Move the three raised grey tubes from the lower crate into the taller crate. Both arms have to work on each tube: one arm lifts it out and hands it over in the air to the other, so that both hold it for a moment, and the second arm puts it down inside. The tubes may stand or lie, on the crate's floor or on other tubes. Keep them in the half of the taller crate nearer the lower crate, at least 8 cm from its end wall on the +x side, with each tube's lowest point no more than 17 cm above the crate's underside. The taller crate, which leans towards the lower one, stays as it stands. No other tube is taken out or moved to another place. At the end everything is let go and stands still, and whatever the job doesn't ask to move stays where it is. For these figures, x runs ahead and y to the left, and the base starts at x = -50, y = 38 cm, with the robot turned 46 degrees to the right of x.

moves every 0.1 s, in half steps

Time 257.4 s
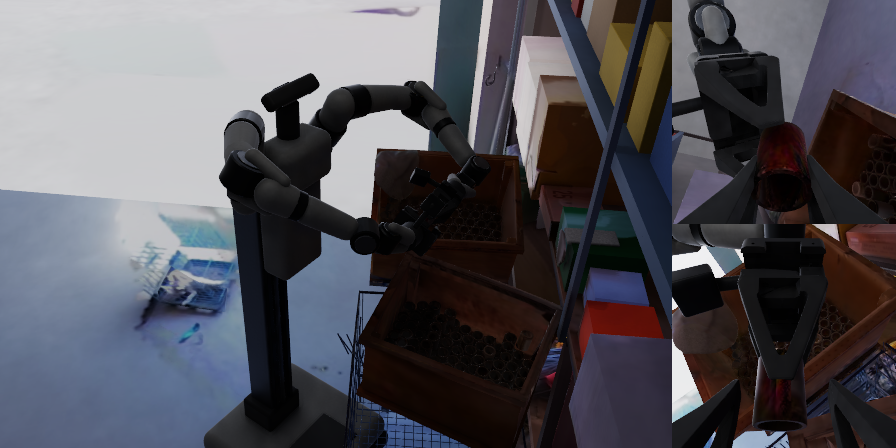C534 R553729591544523586575543450055e451673552 L551730591438514423475590536027e553696696

L504496499
L504496499
hold
hold
R487490474 L519494524509500493490
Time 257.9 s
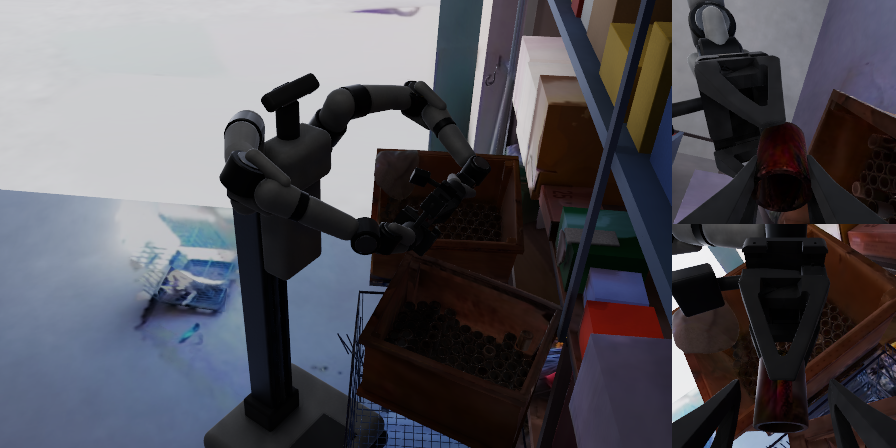C534 R553729591543523587576543451055e450673552 L551730592438515423476590537027e553695697

R472482448 L537492547520500487490
R471482437 L544490557522500486490
R470482432 L530502548523500487490
R466482438 L514512540526500487490
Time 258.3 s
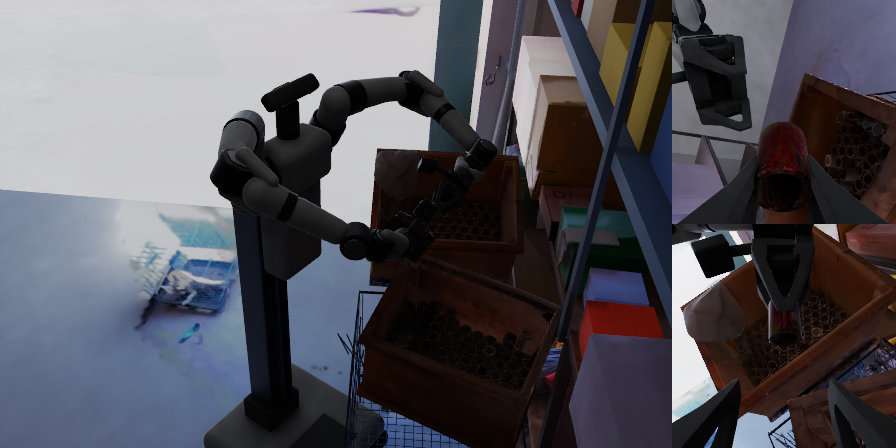C534 R547726581543522588576543452055e446673552 L557730601439532427484585551027e550689699

R469482441 L509512534523502487490
R482488461 L512514539526500485490
R493494488 L511522543532500482490
R498496501 L510526545535500480490
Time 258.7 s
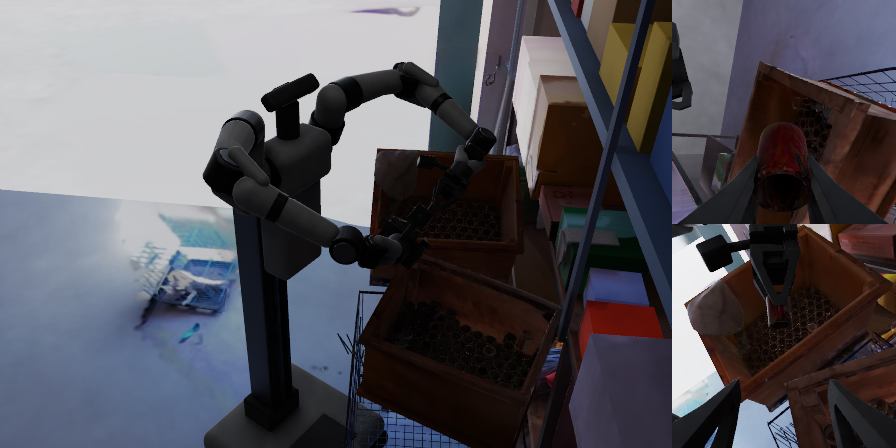C534 R544725573544523587575543450055e443672552 L559735609443553437495574567027e546684702

R500496503 L508520542534500481490
R500496503 L503522543534500481490
R500496503 L505524545535500480490
L507524545535502480490
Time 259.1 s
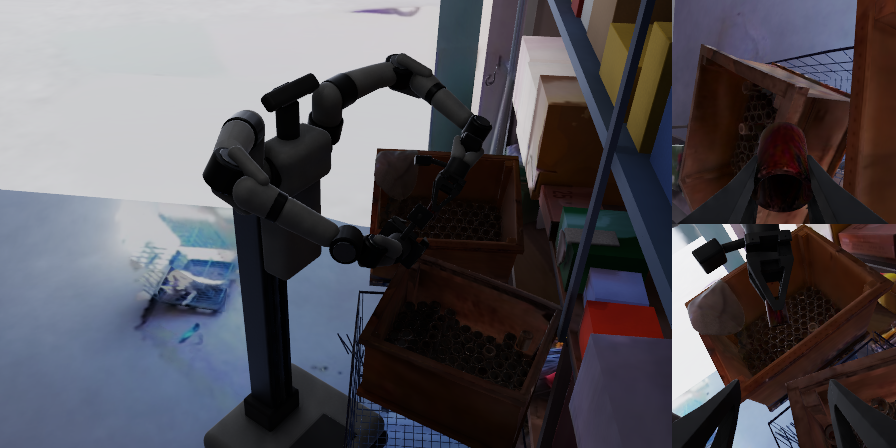C534 R544725574544523587575543450055e443672553 L560740617452573452504556583027e542679704

L506524546535502480490
L506528546537500479490
L504526548537502479490
L507524548535502480490
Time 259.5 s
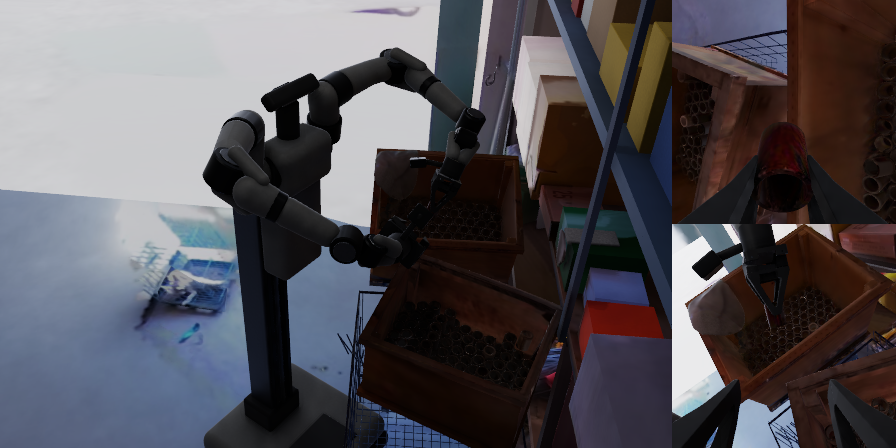C534 R544725574544523587575543450055e443672553 L561745626463589473512533594027e538676706

L507526548535502480490
L506536549537502479490
L504540548537502479490
L503552546536500482490
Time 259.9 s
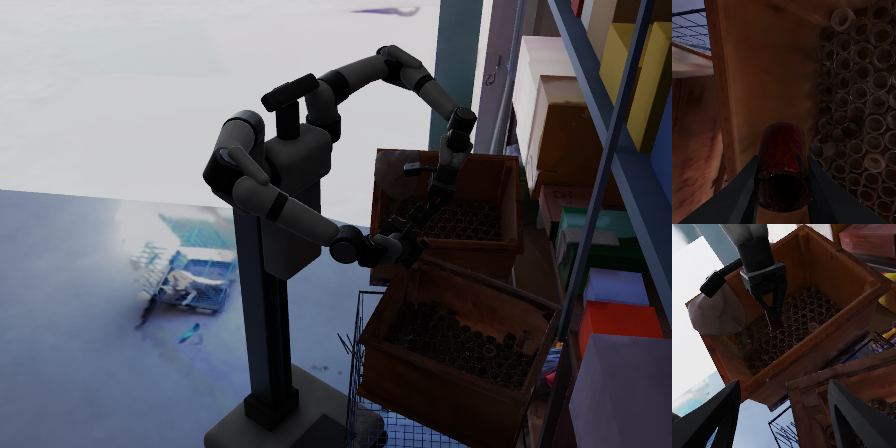C534 R544725574544523587575543450055e443672553 L563753635476597496515507599027e536675707

L503558543534502481490
L501540527521502488490
L500540523520502490490
L505554529524502486490
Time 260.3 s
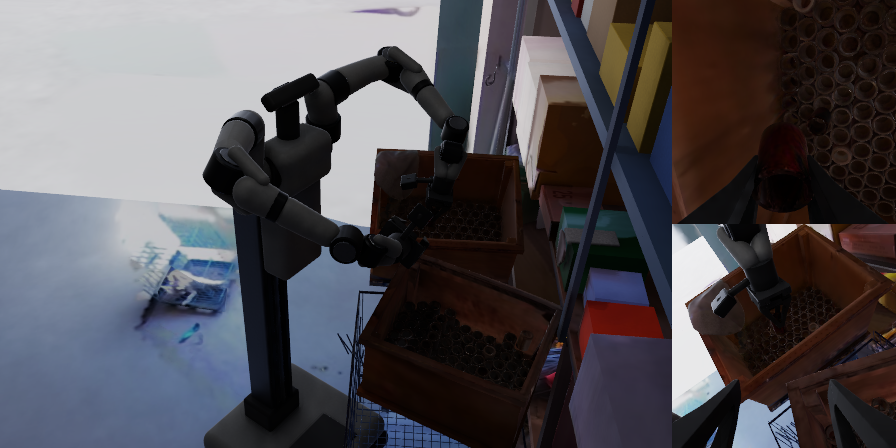C534 R544725574544523587575543450055e443672553 L564762641486598513515490598027e537675706

L496560531524504489490
L494560528523502490490
L498566530524500489490
L495568529524502491490
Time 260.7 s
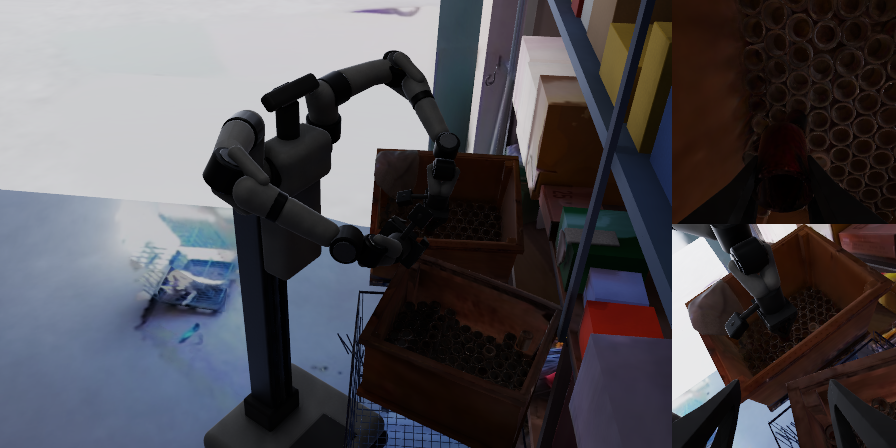C534 R544725574544523587575543450055e443672553 L565774647495596528514473595027e540677703

L495544519516504495490e517506476
L497534515513502494490e514502479
L504530515512500493490
L509528511509500493490
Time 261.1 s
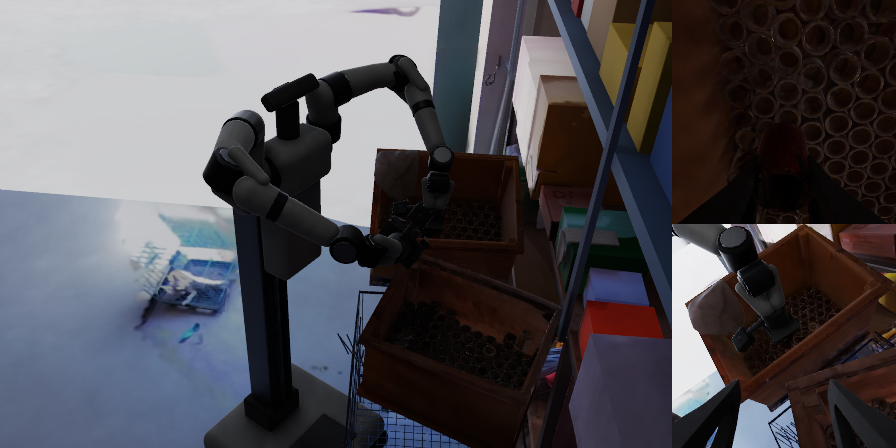C534 R544725574544523587575543450055e443672553 L564780650499593536514464592027e543679700

L501528514509500495490
L498526514509500495490
L499520511508500497490
L499516511506502498490
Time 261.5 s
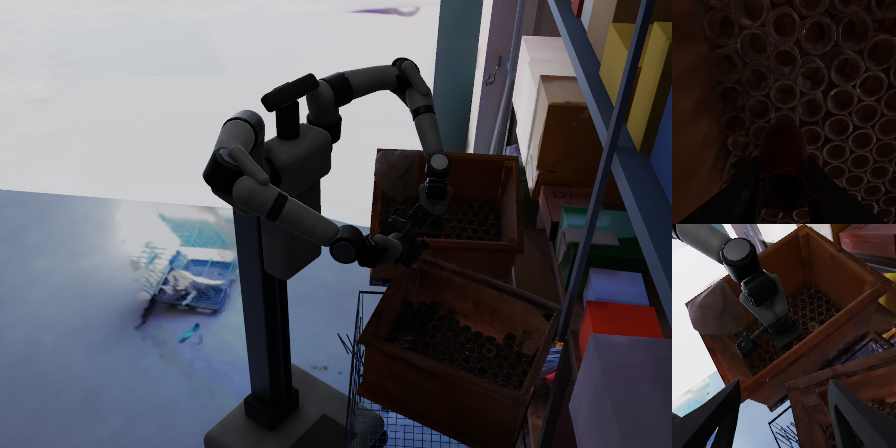C534 R544725574544523587575543450055e443672553 L564784651502592540514461591027e544680698

L499516511507500499490
L499516511507500499490
L500514510506500498490
L499514511506500498490
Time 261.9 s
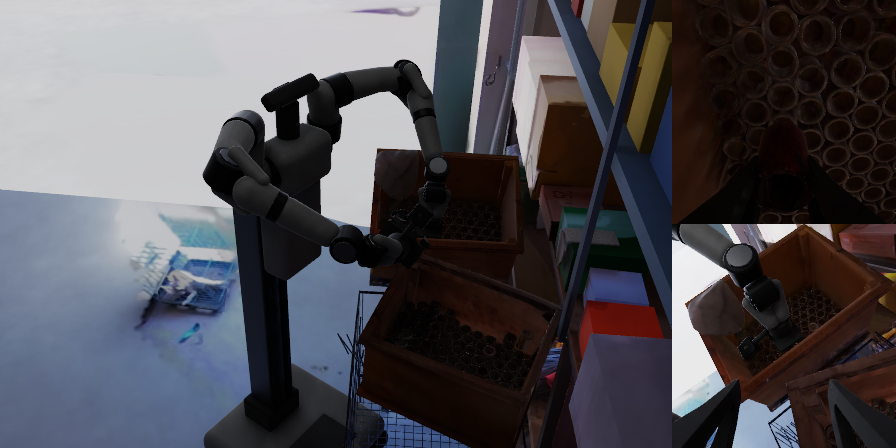C534 R544725574544523587575543450055e443672553 L565786652503591542513458590027e545681697

L499512511
L498508507
L501504507
L501504507
L501504507
L501504507
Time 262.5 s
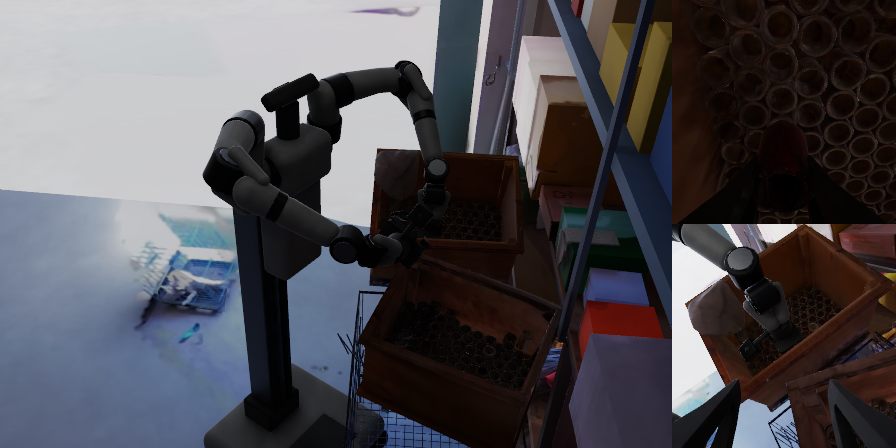C534 R544725574544523587575543450055e443672553 L564787652503590543513457589027e546682696

L499502506
hold
hold
hold
L505520509
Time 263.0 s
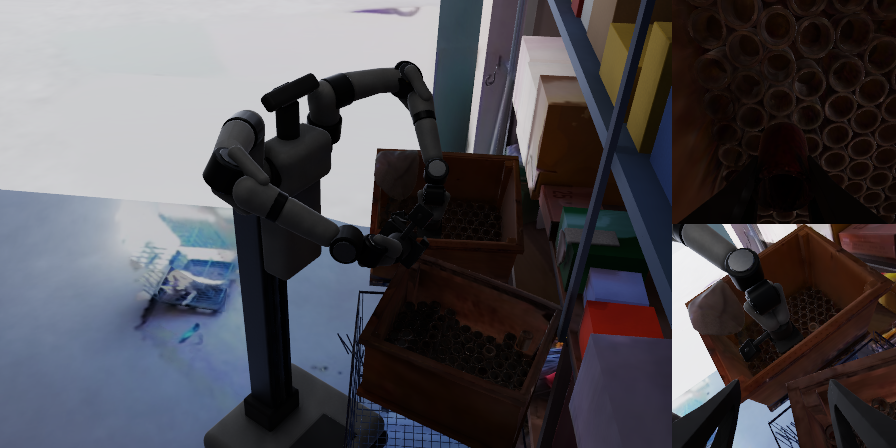C534 R544725574544523587575543450055e443672553 L565788653503590544513456589027e546682696

L508538517
L506538518
L503530510
L508522504
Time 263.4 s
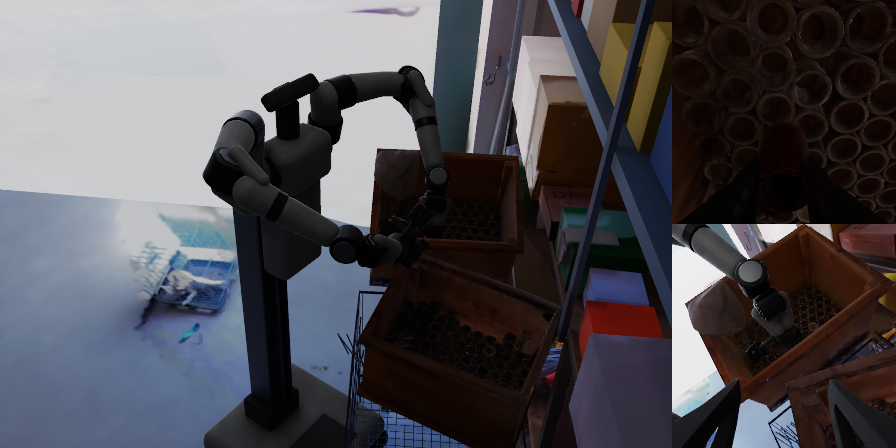C534 R544725574544523587575543450055e443672553 L566795657503589545513455588027e548685695

L507522505
L504512502
L503510500498500501507
L503510500
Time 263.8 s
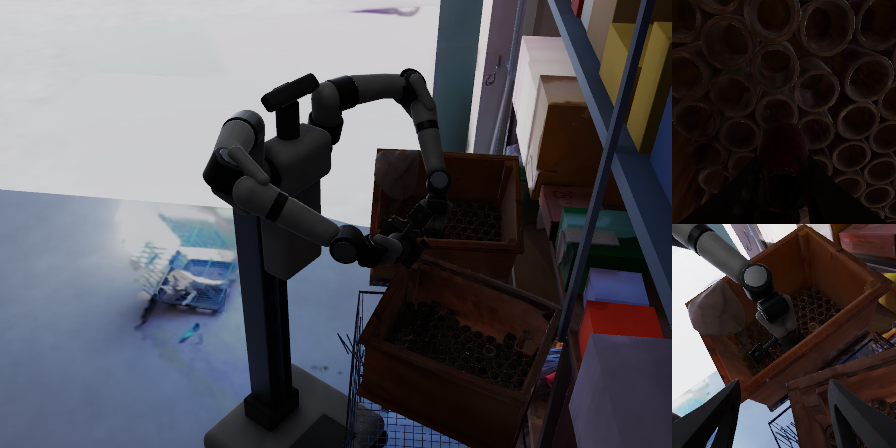C534 R544725574544523587575543450055e443672553 L567798658503589545513455588027e549687695

L502512503
L502508499
L500506500
L500508500
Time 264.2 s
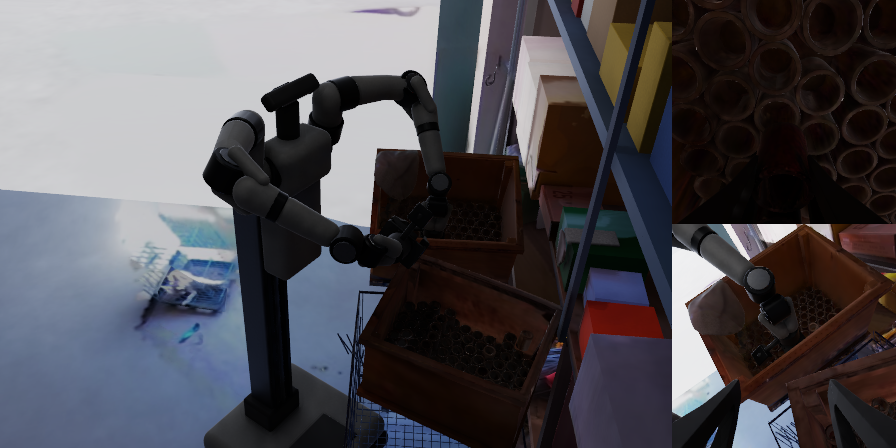C534 R544725574544523587575543450055e443672553 L568800658503589545513455588027e549688694

L500506500
L498506501
L498506501497500500514
L498506501
